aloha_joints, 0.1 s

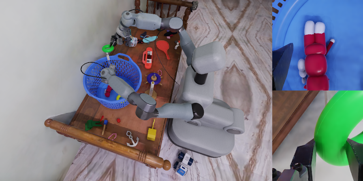R joints -114 -66 73 49 33 29 -57, 751 -217 322, 51 20 -84, 58 64 50, 28. L joints 124 67 -84 -65 -65 23 55, 657 45 187, 23 -42 -88, -97 -10 -21, 71. Camera 241 638 1180, 16 -49 -86, -95 -31 0
[2.160, 1.163, -1.463, -1.127, -1.134, 0.407, 0.966, 0.70, -1.985, -1.147, 1.274, 0.853, 0.574, 0.510, -0.997, 0.28]

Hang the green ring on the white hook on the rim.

[2.187, 1.183, -1.434, -1.140, -1.104, 0.433, 0.896, 0.71, -2.064, -1.171, 1.284, 0.738, 0.628, 0.471, -1.009, 0.00]
